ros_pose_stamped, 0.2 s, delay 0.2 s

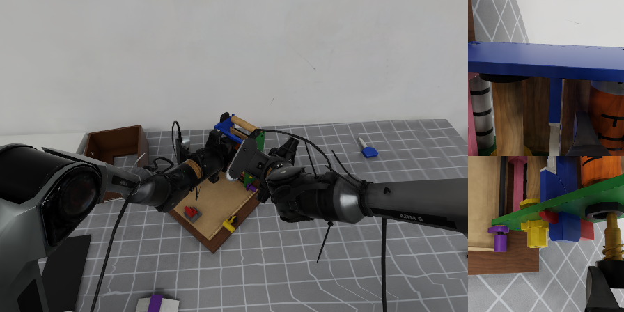R 386 -35 141, 76 0 -65, 56 -51 66, 21. L 455 51 133, 74 -65 -18, 14 -12 98, 28. Camera 11 38 597, 66 2 -75, 0 -100 -3
right_pose: {position: {x: 0.3862, y: -0.0350, z: 0.1411}, orientation: {x: 0.788, y: 0.449, z: 0.364, w: 0.210}}
right_gripper: {position: 0.0213}
left_pose: {position: {x: 0.4555, y: 0.0511, z: 0.1327}, orientation: {x: 0.701, y: 0.318, z: 0.262, w: 0.582}}
left_gripper: {position: 0.0276}

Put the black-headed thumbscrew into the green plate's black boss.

right_pose: {position: {x: 0.3924, y: -0.0271, z: 0.1369}, orientation: {x: 0.787, y: 0.453, z: 0.361, w: 0.213}}
right_gripper: {position: 0.0000}
left_pose: {position: {x: 0.4554, y: 0.0512, z: 0.1327}, orientation: {x: 0.701, y: 0.318, z: 0.261, w: 0.582}}
left_gripper: {position: 0.0000}
